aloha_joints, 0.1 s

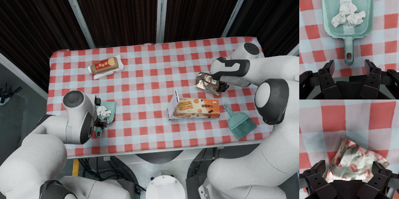R joints -33 28 21 -129 3 153 31, 522 -323 27, 1 19 -98, -100 3 0, 85. L joints -17 -22 31 -171 22 148 -46, 302 295 119, -3 0 -100, -10 -100 0, 59. Camera 7 57 1192, 36 -2 -93, -7 -100 -1
[-0.290, -0.386, 0.544, -2.979, 0.391, 2.576, -0.808, 0.69, -0.573, 0.480, 0.369, -2.259, 0.046, 2.672, 0.535, 1.00]

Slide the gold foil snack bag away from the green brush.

[-0.290, -0.386, 0.544, -2.979, 0.391, 2.577, -0.808, 0.70, -0.569, 0.571, 0.429, -2.174, 0.074, 2.635, 0.478, 1.00]
